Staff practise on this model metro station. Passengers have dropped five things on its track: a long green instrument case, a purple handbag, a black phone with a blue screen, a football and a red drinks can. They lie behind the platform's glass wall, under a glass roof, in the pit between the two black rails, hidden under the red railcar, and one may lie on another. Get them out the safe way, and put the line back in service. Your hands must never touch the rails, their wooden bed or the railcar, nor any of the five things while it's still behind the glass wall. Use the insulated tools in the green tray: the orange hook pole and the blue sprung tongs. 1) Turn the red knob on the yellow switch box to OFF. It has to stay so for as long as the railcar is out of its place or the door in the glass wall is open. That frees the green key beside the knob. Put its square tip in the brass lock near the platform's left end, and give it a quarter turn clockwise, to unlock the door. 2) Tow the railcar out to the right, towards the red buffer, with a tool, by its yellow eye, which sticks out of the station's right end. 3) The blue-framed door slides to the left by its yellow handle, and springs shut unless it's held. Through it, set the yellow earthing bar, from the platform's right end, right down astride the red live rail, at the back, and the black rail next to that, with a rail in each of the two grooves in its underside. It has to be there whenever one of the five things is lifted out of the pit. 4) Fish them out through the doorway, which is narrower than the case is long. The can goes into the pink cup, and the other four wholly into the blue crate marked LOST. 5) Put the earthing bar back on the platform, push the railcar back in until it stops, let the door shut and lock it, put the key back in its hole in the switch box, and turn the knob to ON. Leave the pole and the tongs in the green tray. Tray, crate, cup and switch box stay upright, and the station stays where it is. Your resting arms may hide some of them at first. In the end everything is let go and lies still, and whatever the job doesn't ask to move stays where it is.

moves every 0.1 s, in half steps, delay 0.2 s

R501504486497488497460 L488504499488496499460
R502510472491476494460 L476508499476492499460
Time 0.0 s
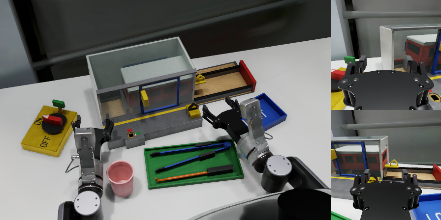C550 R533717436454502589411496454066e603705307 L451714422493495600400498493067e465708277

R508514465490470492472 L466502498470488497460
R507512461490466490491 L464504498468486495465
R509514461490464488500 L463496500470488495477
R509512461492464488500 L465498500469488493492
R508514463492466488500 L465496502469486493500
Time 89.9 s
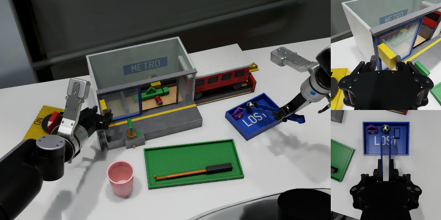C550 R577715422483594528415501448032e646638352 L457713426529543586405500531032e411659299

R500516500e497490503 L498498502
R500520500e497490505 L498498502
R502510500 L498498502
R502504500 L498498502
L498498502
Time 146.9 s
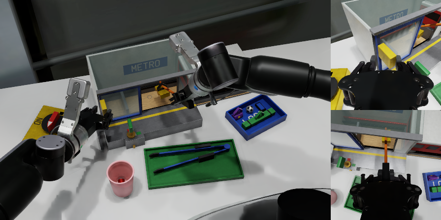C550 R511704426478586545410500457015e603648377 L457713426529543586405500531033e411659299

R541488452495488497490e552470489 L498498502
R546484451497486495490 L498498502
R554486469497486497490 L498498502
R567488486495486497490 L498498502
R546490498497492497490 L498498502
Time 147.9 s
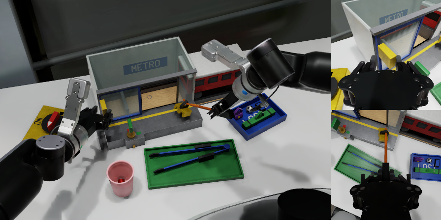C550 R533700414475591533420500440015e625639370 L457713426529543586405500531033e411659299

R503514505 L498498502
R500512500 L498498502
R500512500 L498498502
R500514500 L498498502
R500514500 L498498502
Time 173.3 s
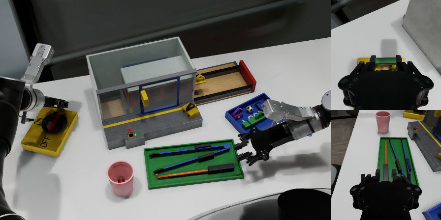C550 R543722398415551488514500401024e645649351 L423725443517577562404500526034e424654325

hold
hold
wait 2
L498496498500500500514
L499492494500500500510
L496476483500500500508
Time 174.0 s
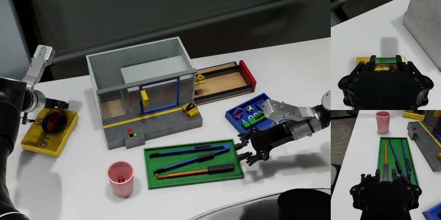C550 R543722398415551488514500401024e645649351 L423726443516578561404500526034e424654326

L491462475
L491470475500490500500
L495484476500480500500
L506496473498474498500
L507500469497468497500
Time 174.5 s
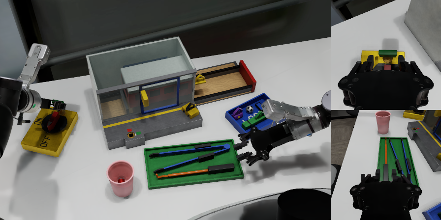C550 R543722398415551488514500401024e645649351 L421721438512578561402499521043e419653320

L513502468496468499500
L515504469498468500500
L517506469498468498500
L515506471497468497500
L512502482498482498500
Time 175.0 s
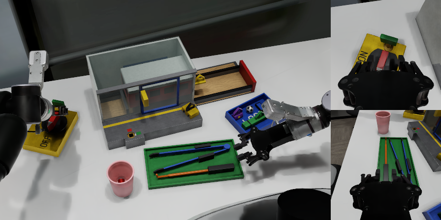C550 R543722398415551488514500401024e645649351 L423722431493580560400499490043e417659313

L515502489500486498500e507524495
L509502486498482498500e509526496
L516504485499484496500
L510500490500488498500
L510500490498488500500
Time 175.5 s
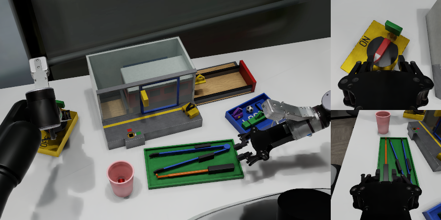C550 R543722398415551488514500401024e645649351 L424723426483581556404500471043e418665311

L510500490498486500500
L512502490500484498500
L508502492500490498500
L509500498
L504496501
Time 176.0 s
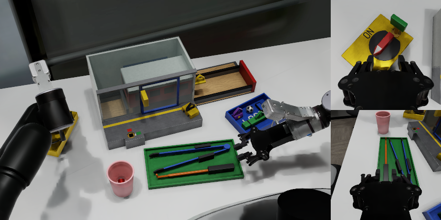C550 R543722398415551488514500401024e645649351 L425724423476582552409500459043e419667311

L502498500
hold
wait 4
L498504502500500500460
L495510503500500500460
L490520506500500500471
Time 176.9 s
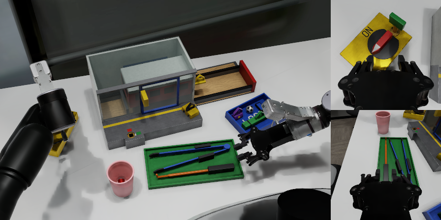C550 R543722398415551488514500401024e645649351 L426724423476582552409500458036e420667311

L490526506498500500490
L488530506
L490532508
L478522505
L469510501
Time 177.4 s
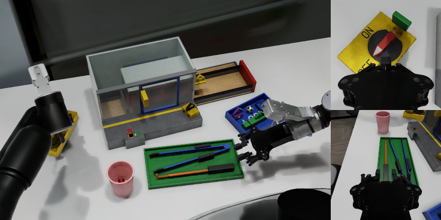C550 R543722398415551488514500401024e645649351 L424728425477582552409501458000e420668312

L462500504
L459498507
L462498512
L468498515
L480498518
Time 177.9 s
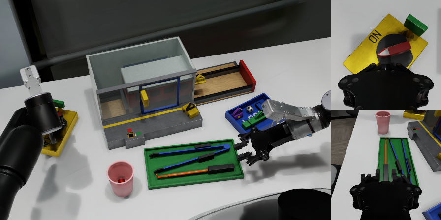C550 R543722398415551488514500401024e645649351 L417731426477582552409501459000e421667313

L486498517
L492498517
L497498516
L502498511
L503498507
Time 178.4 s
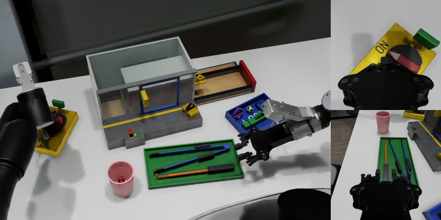C550 R543722398415551488514500401024e645649351 L412730430476582552409500458000e422666316

L505494497
L505490489
L510478474
L513468462
L510476475
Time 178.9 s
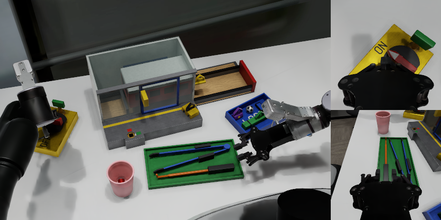C550 R543722398415551488514500401024e645649351 L413729429476582552409500458000e421666315

L502492492
hold
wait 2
L494488472500500500536
L490476453500500500536
L486476454500500502528
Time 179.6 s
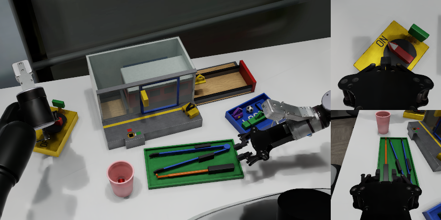C550 R543722398415551488514500401024e645649351 L415725424477582552409501458004e418665310

L492484461500500502509
L495490466
L494490472
L495492476
L496494481
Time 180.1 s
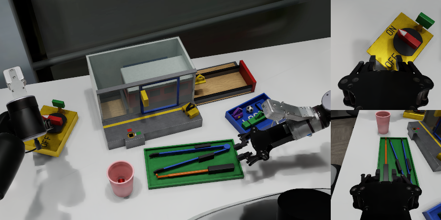C550 R543722398415551488514500401024e645649351 L413720414476582552409500458035e413663301

L495496485
L497494487
L497494487
L497496485
L496496489
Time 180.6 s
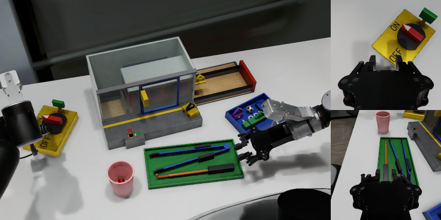C550 R543722398415551488514500401024e645649351 L412719409476582552409500458035e411662297

L497498495
hold
hold
hold
hold
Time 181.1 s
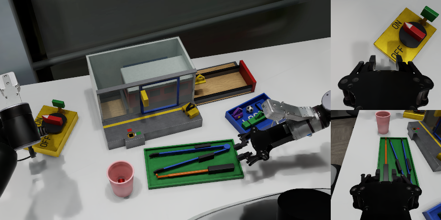C550 R543722398415551488514500401024e645649351 L412718408476582552409500458035e411661295

hold
hold
hold
hold
hold
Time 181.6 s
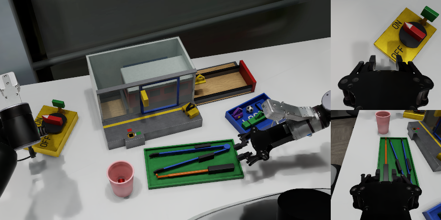C550 R543722398415551488514500401024e645649351 L412718408476582552409500458035e411661295

hold
hold
hold
hold
hold
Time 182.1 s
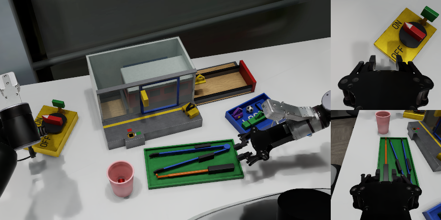C550 R543722398415551488514500401024e645649351 L412718408476582552409500458035e411661295

done
